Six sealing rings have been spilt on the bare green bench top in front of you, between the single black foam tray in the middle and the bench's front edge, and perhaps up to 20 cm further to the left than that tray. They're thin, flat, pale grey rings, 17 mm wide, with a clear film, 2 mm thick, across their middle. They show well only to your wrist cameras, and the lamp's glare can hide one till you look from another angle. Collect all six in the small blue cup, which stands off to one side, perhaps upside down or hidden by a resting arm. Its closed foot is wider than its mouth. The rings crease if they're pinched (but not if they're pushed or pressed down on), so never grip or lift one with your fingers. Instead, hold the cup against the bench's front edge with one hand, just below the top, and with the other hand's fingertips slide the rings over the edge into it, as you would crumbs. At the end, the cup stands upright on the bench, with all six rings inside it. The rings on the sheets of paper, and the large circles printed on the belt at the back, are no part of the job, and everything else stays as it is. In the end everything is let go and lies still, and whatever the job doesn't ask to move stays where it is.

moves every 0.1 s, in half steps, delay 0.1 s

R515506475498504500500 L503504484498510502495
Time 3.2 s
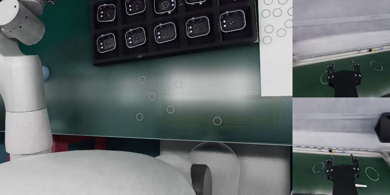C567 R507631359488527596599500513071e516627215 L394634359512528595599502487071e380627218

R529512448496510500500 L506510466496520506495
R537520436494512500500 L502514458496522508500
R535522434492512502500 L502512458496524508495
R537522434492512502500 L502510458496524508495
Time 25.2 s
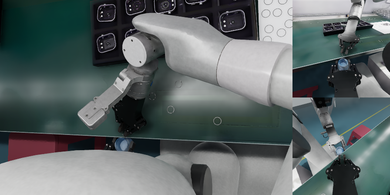C567 R412674239452558434420501559012e517613256 L408681234521542588598497478042e346591173

R496498504
R496496504
R496496504
R498498502
hold
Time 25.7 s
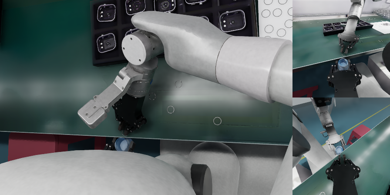C567 R412674240452558434419500559012e517612257 L408681234521542588598497478042e346591173

hold
R492498490
R485498479
R483498471
R482498469e493492510
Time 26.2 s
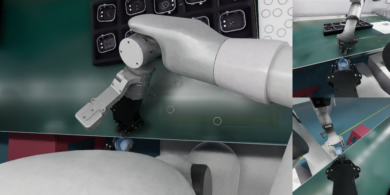C567 R410674238452559435420500559012e516612257 L408681234521542588598497478042e346591173

R482498469e491490514
R487498475
R491486484
R496474492
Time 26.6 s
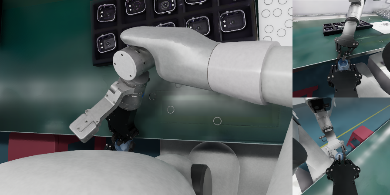C567 R407673233452559435419500559012e515611259 L408681234521542588598497478042e346591173

R517476519500504500500
R538484546500510500500
R551492560500514498500e555472513
R534494538500508500500e537476514
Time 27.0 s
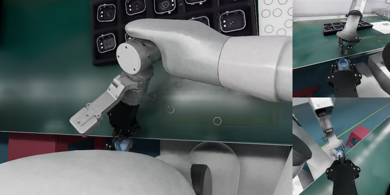C567 R411670237449558437422500563012e520609259 L408681234521542588598497478042e346591173

R534500540502506500500
R540500546500510500500
R549502558500514498500
R532500538500508500500
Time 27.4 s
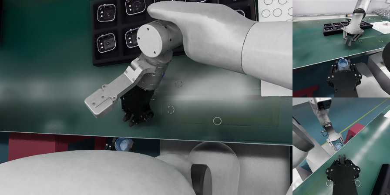C567 R419670246445559440427500568012e527605260 L408681234521542588598497478042e346591173

R532500538500508500500
R540500548500512500500
R551504560500514498500
R534502538500508500500e524480505
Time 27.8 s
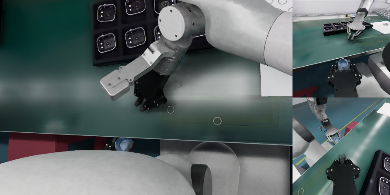C567 R426670255441558445432500573012e533603260 L408681234521542588598497478042e346591173

R528512535500508500500e514484505
R534524540502508498500
R525522529500506498500
R508512510
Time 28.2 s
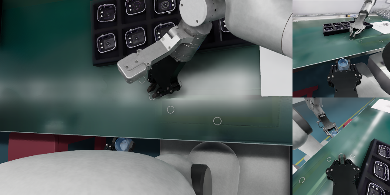C567 R433673263438559448436500577012e537601260 L408681234521542588598497478042e346591173

R492502490
R481498479
R477498473
R477500473
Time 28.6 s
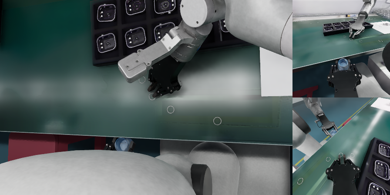C567 R431674262438559449436500577012e536601260 L408681234521542588598497478042e346591173

R475500473
R473498471
R470498467500496502500
R470498465500494502500
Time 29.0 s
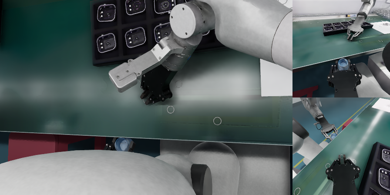C567 R426674258438559449436500577012e534603260 L408681234521542588598497478042e346591173

R466498464498494500500
R464498462498494500500
R464498460498490502500
R468498460498490500500
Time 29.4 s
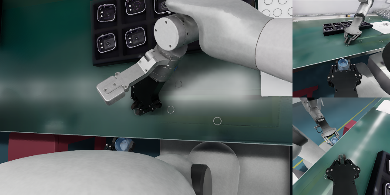C567 R420674251440559446433500574012e530605260 L408681234521542588598497478042e346591173

R479498473500494500500
R483498475500492500500
R483498475500490500500
R483498475498490500500
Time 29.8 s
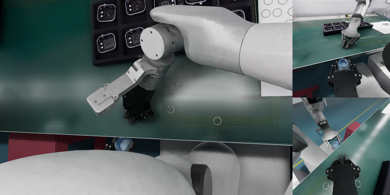C567 R415674246443559443429500570012e525606261 L408681234521542588598497478042e346591173

R489500483498492500500
R491498486500490500500
R491498486500490500500
R491498486500488502500
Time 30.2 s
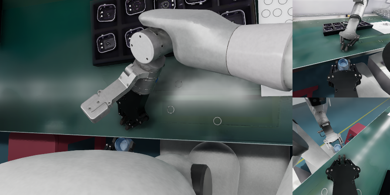C567 R413674243447559439424500565012e521606262 L408681234521542588598497478042e346591173

R493500486500488500500
R491500486500488500500
R494498490500492500500
R498500496e495492510
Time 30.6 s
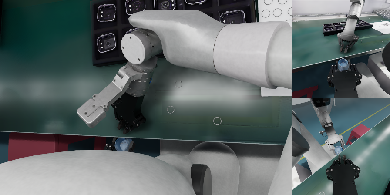C567 R412674240452559435419500559012e517606263 L408681234521542588598497478042e346591173

Re500492508
hold
hold
hold
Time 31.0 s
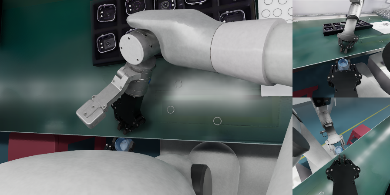C567 R412674240453559434419500559012e516605264 L408681234521542588598497478042e346591173

R511488513500506500500
R519482525500510500500
R524484531500512500500
R519488525500510500500
R513492517500506500500
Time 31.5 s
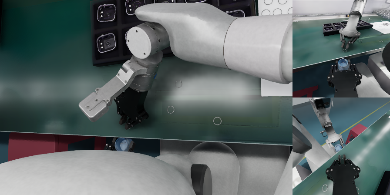C567 R415671244449559437423500563012e521604264 L408681234521542588598497478042e346591173

R508502510
R504510506
R504516506
R504516502500502500500
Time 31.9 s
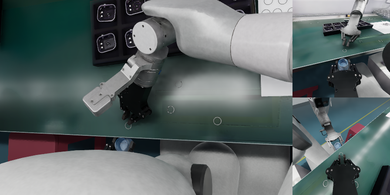C567 R416671246447559438424500565012e523604264 L408681234521542588598497478042e346591173

R504516500
R504516500e498496504
R504512500e498494506
R502506502
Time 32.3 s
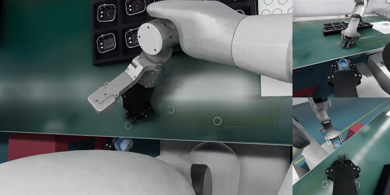C567 R417674246447558439424500565012e523604264 L408681234521542588598497478042e346591173

R502504502
R504506502
R504506502
R504504502
R504504502
R504504502
R504504502
R502504502
R502504502
R504504502
R504504502
R502504502
R502498500
R500492498500498498500
R500494498
